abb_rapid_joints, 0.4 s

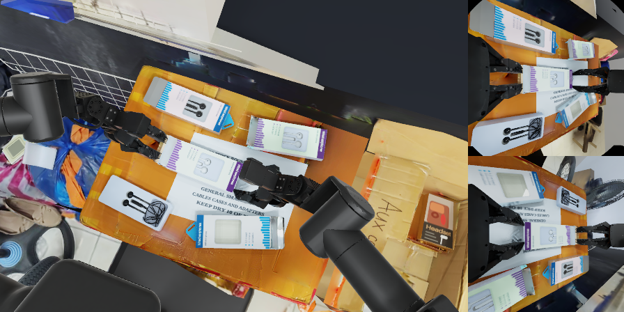R joints -90 -58 107 -115 -47 27 38, 391 -76 19, -5 57 -82, 100 8 -1, 46. L joints -74 72 -89 -125 41 36 -38, 373 149 22, 6 -56 -82, -100 -9 -1, 28. Camera 246 -118 1001, 19 9 -98, 44 -90 0
T_ROB_R: MoveAbsJ [-89.9,-58.0,107.2,-115.4,-47.4,27.2,37.6], vmax, fine, tool0;
T_ROB_R: g_MoveTo 45.8;
T_ROB_L: MoveAbsJ [-74.4,71.6,-89.1,-124.7,41.2,36.3,-38.4], vmax, fine, tool0;
T_ROB_L: g_MoveTo 28.2;

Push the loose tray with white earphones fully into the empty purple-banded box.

T_ROB_R: g_MoveTo 45.3;
T_ROB_L: MoveAbsJ [-74.0,68.0,-88.4,-125.2,43.3,39.5,-35.7], vmax, fine, tool0;
T_ROB_L: g_MoveTo 28.1;
